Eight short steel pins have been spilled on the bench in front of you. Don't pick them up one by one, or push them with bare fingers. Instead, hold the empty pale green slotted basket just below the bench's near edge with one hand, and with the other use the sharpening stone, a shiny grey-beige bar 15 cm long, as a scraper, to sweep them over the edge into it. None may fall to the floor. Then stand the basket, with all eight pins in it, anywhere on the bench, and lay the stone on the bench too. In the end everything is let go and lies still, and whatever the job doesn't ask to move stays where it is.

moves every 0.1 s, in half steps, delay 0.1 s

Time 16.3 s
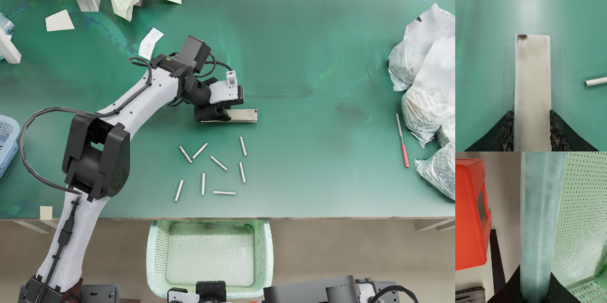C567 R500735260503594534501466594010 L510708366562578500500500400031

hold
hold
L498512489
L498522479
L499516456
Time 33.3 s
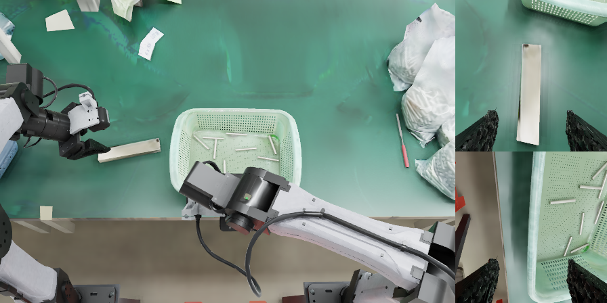C567 R512682303503594534501466594059 L440690339561578515523500403058

L499504502
L500504500
L499504502
L499504502
L499504502
L499504502
L499504502
L502504501
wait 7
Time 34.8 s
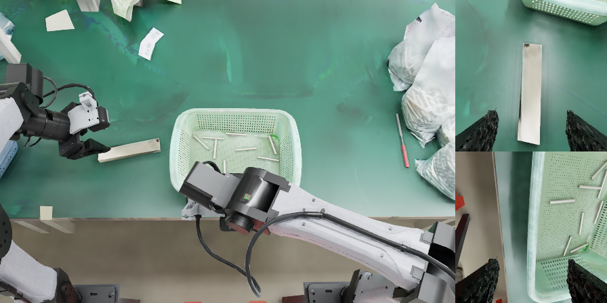C567 R512682303503594534501466594059 L439690339561578515523500403058

done
